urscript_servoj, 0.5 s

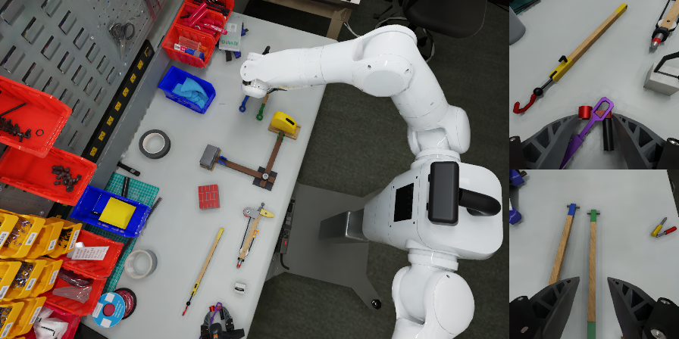R joints 43 -83 -91 -75 -120 -16 -64, 479 -392 86, -6 -48 -88, -99 10 1, 31. L joints -19 -18 43 -62 -56 -9 -65, 476 408 16, 35 -52 -78, -89 -43 -11, 40. Camera 406 179 966, 6 -26 -96, -98 -22 0
servoj([0.7471, -1.4524, -1.5803, -1.3026, -2.1025, -0.2733, -1.1089]) # right
rq_move(153) # right
servoj([-0.3311, -0.3174, 0.7530, -1.0740, -0.9803, -0.1626, -1.1399]) # left
rq_move(125) # left

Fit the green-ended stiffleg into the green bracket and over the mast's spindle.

servoj([0.6806, -1.4285, -1.5865, -1.2969, -2.1035, -0.2865, -1.0424]) # right
rq_move(154) # right
rq_move(162) # left
